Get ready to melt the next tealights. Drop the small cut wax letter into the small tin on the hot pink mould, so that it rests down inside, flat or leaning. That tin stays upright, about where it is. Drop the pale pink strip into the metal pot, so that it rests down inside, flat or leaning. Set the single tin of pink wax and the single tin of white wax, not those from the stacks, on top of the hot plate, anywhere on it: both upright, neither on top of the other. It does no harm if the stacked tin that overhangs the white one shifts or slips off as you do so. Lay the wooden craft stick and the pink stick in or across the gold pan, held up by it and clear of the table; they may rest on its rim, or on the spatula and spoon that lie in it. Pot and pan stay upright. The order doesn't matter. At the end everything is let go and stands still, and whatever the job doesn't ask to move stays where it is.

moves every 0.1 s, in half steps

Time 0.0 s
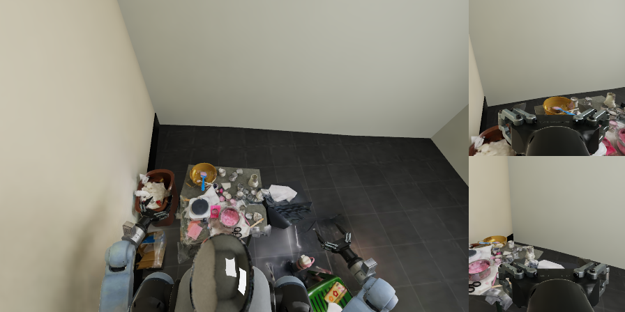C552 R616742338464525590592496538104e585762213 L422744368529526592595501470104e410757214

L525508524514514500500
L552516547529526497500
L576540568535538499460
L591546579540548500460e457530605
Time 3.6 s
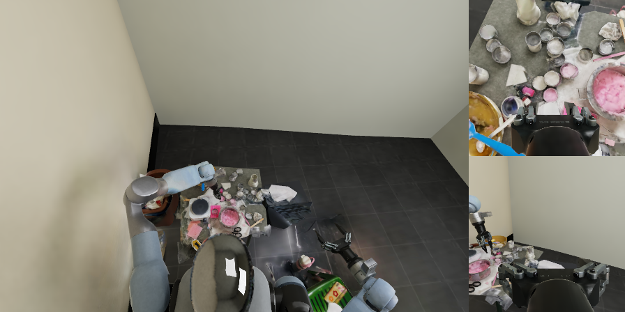C552 R616742338464525590592496538104e585762213 L489801404522597506529499404054e418686341

hold
L507520503
L512542504
L514558500
L511558502e539514515
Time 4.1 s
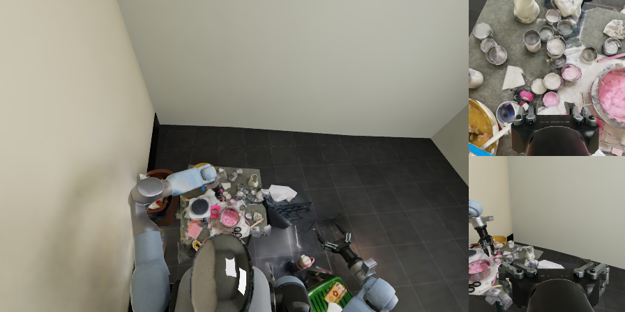C552 R616742338464525590592496538104e585762213 L492809404523597506529499404054e421689342

L508546502e539500512
L497534507
L497518507
L498514501
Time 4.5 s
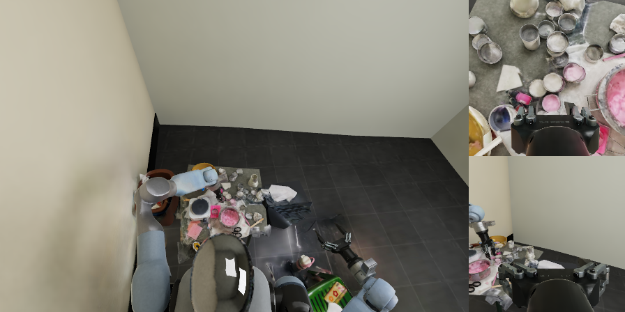C552 R616742338464525590592496538104e585762213 L492814405522597506529499404054e426690344

L500506500501500502476e519484504
L500504500501500502476e522478505
L497500502501502502483
L497500502500500500493
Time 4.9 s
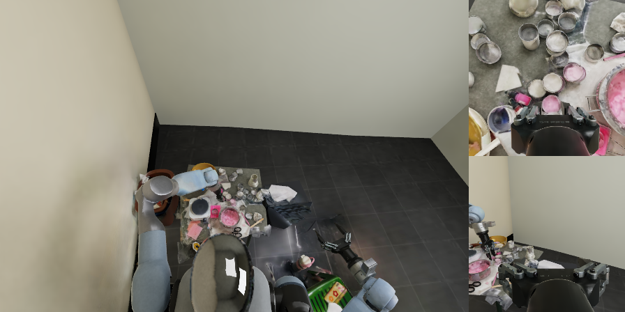C552 R616742338464525590592496538104e585762213 L493815405522597506529499404038e428687344

L496486501500500500493
L492470498500500500493
L490456499
L489452498e497452492
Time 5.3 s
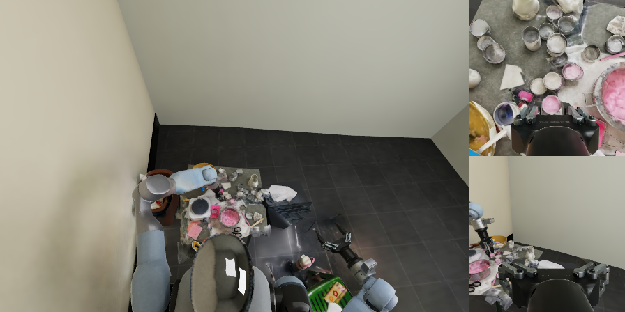C552 R616742338464525590592496538104e585762213 L491809404522597506529499404038e427684343

L496470498e505466497
L496492501
L501502497
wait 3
L481476489500506500490
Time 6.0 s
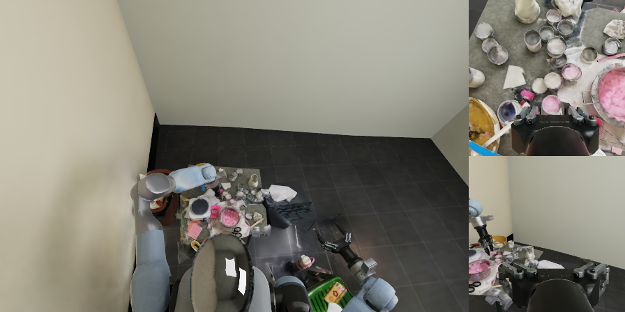C552 R616742338464525590592496538104e585762213 L490806404522597506528499404038e426679342

L458450480500512500490
L420454466500518500490
L396474451500526500490
L387494441498526501490
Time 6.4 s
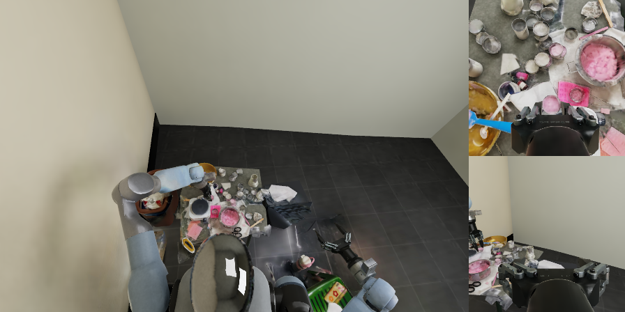C552 R616742338464525590592496538104e585762213 L473799396523597502512499401038e415670336

L395498442498526501490
L413502452500518500490
L427504462500510500490
L455510475
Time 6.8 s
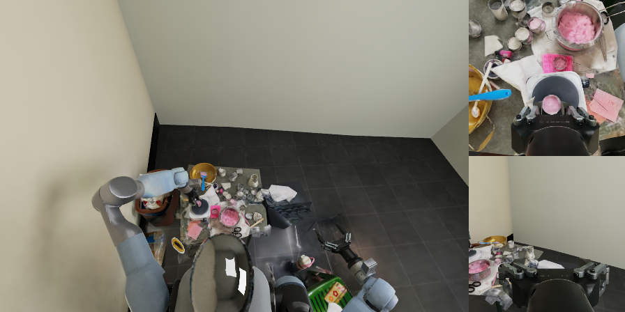C552 R616742338464525590592496538104e585762213 L457800388523597499500499400038e404667329

L476516485
L491512494e487512494
L495506496e489510498
L502500499500500500517
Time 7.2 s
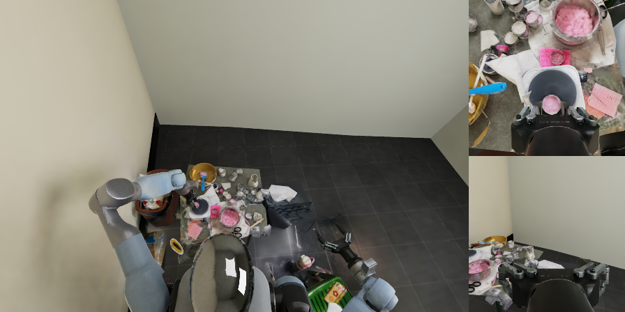C552 R616742338464525590592496538104e585762213 L455802386523597499500499400038e402668328

L502500499500500500517
L500500500500500500513
hold
hold
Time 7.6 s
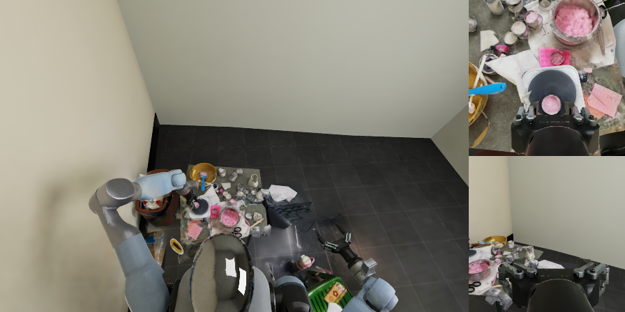C552 R616742338464525590592496538104e585762213 L455802386523597499500499400053e402668328

hold
L498468504500504500500
L496438508500508500500
L539448541502518503500
L578476564502528506500
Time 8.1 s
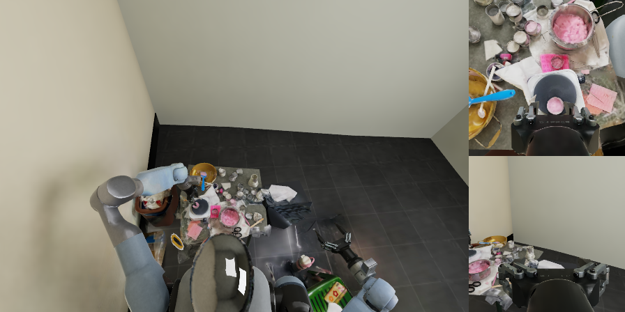C552 R616742338464525590592496538104e585762213 L460793390521598496490498401053e407666329

L605504572503536505500e596540569
L600524575503536505500e595562564
L604534571502536503500
L603532573503536505500
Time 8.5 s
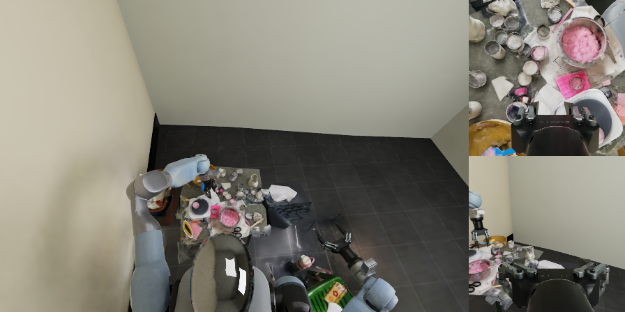C552 R616742338464525590592496538104e585762213 L481798404515599492462499407053e428676342

L589530566503528505500
L578528561505520504500e586584525
L553530544504510502500e555578514
L546532527
